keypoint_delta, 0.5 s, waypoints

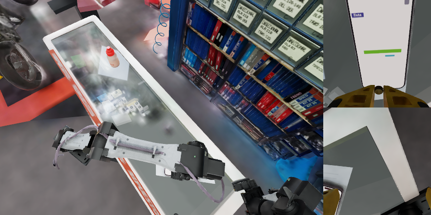R 275 601 -92, -1 100 0, 27 0 -96, 94. L 68 650 30, -4 100 0, -20 0 -98, 7. Camera 724, 0 92 40, 100 0 0

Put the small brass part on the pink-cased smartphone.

R500500500499500504501500496 L500499500506500503505500494
